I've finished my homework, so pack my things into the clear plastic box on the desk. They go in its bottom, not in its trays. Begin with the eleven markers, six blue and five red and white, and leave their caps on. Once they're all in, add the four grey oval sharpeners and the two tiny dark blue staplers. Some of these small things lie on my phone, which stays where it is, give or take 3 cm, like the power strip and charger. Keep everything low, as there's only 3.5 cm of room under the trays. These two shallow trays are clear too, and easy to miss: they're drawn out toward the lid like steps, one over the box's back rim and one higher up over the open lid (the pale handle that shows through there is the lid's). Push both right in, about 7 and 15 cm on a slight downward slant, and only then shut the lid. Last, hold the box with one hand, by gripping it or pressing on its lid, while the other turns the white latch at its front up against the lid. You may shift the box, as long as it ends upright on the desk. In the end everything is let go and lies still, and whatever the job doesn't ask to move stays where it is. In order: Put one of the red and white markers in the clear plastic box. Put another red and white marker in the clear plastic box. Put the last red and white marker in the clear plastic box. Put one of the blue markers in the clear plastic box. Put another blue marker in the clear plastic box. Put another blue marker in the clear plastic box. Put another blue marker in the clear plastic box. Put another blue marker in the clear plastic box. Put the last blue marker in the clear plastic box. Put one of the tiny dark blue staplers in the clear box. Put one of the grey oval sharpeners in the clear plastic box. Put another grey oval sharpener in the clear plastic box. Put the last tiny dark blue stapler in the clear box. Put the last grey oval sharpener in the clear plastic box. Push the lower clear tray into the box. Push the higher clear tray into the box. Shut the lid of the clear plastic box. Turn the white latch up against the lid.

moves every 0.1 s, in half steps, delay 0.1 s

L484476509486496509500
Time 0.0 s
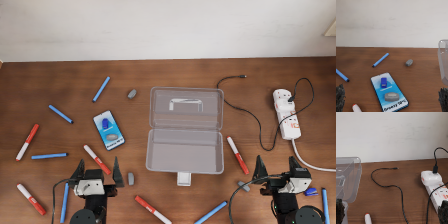C563 R573674298500506600600504500091 L445671297492508599600504507092

L467450518473494517500
L440408539452492531491
L427374556442496539491
L414380579434504539489
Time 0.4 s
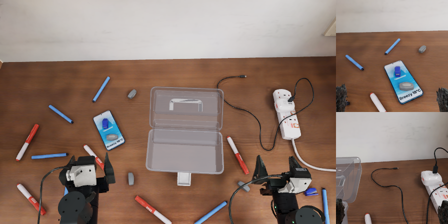C563 R573674298500506600600504500091 L438667301484533593598513513085

L403398593434512537494
L389434600443516527492
L381456602453518518494
L375492591456520510491
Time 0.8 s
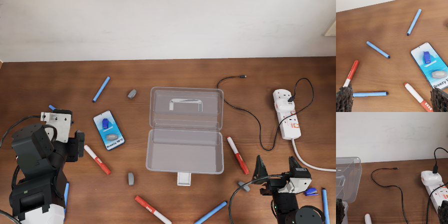C563 R573674298500506600600504500091 L423656314478565573596528505075

L372502583460522506494
L369526569466522500492
L369542561470522496494
L372562543472522491491
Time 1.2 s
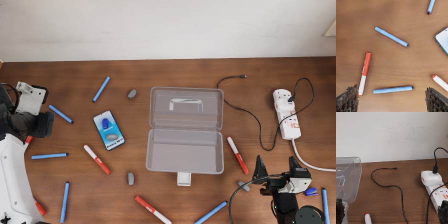C563 R573674298500506600600504500091 L398663328483586548596525490063

L376574532473522487493
L383588518479520485492
L384596510487518483495
L396598497489516483493
